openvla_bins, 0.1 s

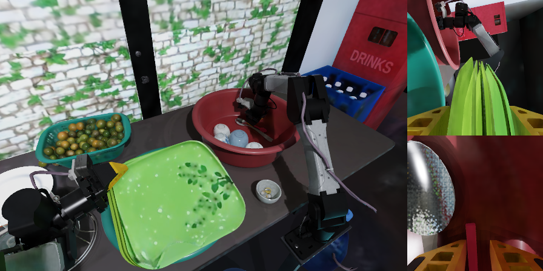R 234 -62 1011, -2 58 82, 71 -56 42, 18. L -187 93 514, 75 -48 45, 7 -63 -78, 46. Camera 651, 0 -74 -67

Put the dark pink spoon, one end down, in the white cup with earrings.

128 128 128 127 129 127 24 128 128 128 128 128 128 5
